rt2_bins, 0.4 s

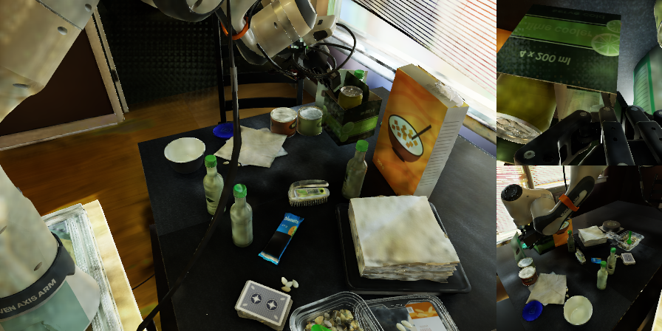R 786 185 174, 46 -30 -84, 24 95 -21, 8. Camera 144 -402 623, 39 66 -65, 85 -53 -3

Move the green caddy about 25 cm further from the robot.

0 133 128 103 128 128 128 235
